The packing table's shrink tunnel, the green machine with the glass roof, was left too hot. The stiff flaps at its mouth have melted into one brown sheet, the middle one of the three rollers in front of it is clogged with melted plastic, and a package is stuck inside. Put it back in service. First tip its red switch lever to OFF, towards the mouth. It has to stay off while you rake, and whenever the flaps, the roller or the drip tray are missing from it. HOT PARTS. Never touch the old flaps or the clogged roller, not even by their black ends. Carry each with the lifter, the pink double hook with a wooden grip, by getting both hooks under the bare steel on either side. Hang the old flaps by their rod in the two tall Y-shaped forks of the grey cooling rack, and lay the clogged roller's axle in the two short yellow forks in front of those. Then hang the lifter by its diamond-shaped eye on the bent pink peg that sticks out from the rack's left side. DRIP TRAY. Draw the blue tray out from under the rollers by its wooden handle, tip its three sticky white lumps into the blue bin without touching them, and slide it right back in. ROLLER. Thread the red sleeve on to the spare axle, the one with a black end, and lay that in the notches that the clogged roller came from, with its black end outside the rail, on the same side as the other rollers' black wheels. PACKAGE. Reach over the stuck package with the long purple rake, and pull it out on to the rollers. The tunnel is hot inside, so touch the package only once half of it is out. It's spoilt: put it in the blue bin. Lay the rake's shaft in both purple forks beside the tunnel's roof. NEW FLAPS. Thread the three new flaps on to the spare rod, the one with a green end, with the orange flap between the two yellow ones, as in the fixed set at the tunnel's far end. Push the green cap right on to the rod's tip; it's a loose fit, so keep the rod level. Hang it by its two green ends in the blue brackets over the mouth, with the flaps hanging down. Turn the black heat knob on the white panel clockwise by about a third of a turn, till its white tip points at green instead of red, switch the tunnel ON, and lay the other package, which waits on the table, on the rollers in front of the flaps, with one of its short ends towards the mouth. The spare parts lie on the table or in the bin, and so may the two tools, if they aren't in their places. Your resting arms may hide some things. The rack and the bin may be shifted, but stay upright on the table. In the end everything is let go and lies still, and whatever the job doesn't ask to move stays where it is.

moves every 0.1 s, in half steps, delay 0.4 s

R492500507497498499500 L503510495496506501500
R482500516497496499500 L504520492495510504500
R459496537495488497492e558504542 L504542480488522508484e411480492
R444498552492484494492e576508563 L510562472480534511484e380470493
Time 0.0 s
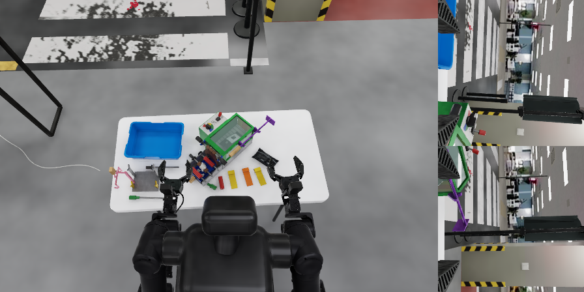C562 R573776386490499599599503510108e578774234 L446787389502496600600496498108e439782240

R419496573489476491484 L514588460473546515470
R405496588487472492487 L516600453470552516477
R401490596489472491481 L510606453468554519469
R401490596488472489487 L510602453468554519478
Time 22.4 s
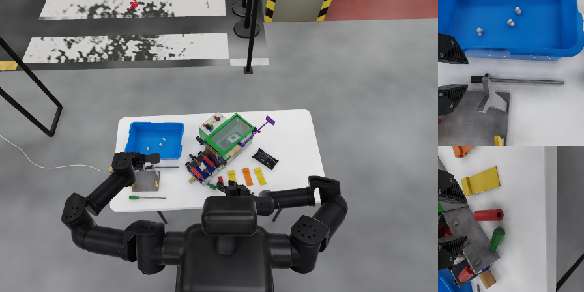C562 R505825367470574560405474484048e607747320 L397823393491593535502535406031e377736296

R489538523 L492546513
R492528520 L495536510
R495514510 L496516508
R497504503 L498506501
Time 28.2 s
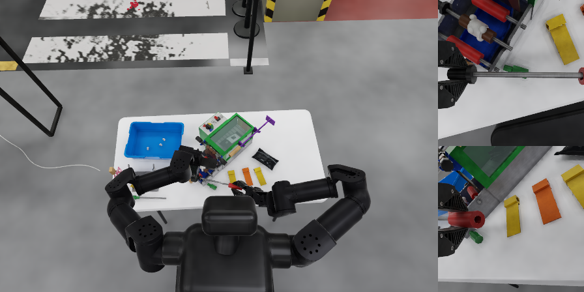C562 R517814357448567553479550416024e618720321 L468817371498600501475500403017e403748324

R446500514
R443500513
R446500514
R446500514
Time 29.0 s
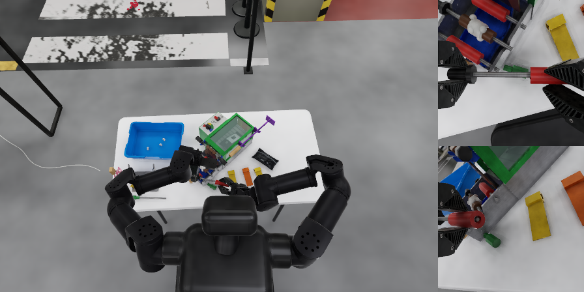C562 R500814362448567553479550416024e604724332 L468817371498600501475500403017e403748324

R482500504
R494502502
R502502499
hold
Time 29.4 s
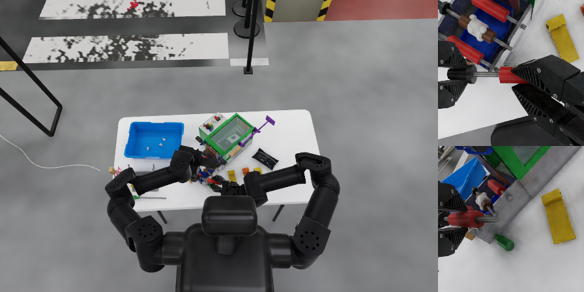C562 R489814365448567553479550416024e595728337 L468817371498600501475500403017e403748324

hold
L500500500500500500519
L500498500500500500519
L500500500500500500516
L500500500500500500507e499480511
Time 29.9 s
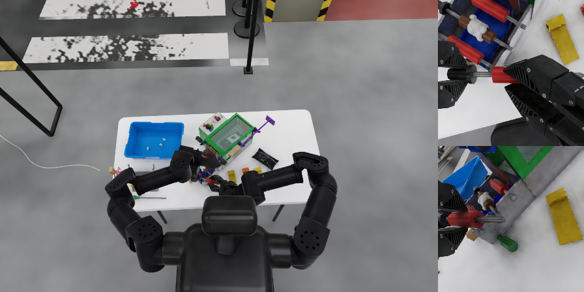C562 R488814365448567553479550416024e593728337 L468817371498600501475500403017e403748324

L500488500e497472516
L497472503
R512498498 L487452498499498503500
R525498494 L474436498
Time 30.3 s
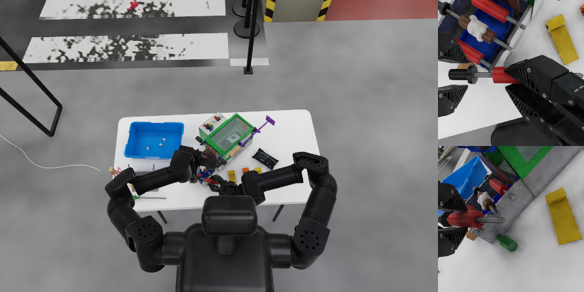C562 R488814365448567553479550416024e593728337 L468817371499600501475500403033e403748324

R551496489 L432442506503496508500
R568494484 L395458507504492511500e441434473
R580494482 L369466505502490514505e432430459
R582494481 L363462505502490514505
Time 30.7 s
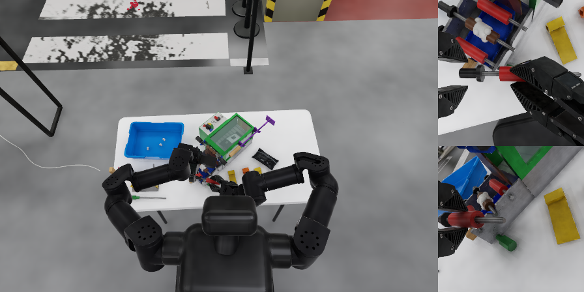C562 R489814364448567553479550416024e595728336 L466810371497600500475499403035e400742325

R582494481 L362464503501490515506
R580494482 L362466503500490513500
R561494486 L361466506502488512505
R543496490 L358464505502488514500
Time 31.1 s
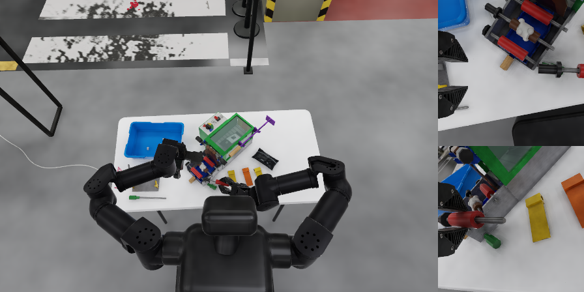C562 R503813361448567553480550416024e607725330 L445801372489599502481500402037e389731319

R518496496 L361462506502488514505
R506500498 L361462506502488512500
Re503508495 L361462506502488512500
L361464506502488512500
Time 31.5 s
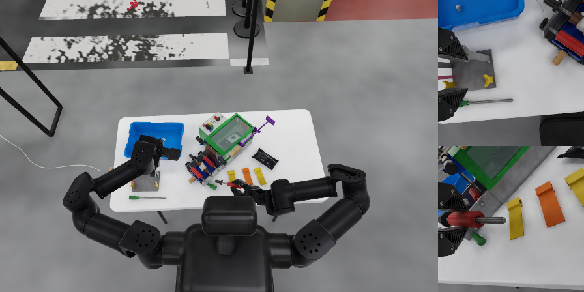C562 R517812358448567553479550416024e619721320 L416793373479598501487498401043e379724307

L380470506502488512500
L396472505503490509500
L434482503501494504500
L455488504503494501500
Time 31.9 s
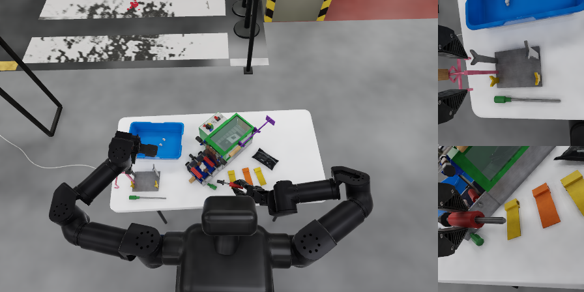C562 R518812358448567553479550416024e621720317 L388786374469595500494498400046e375720298

L482496504
L495500504
L503502503
L503502503
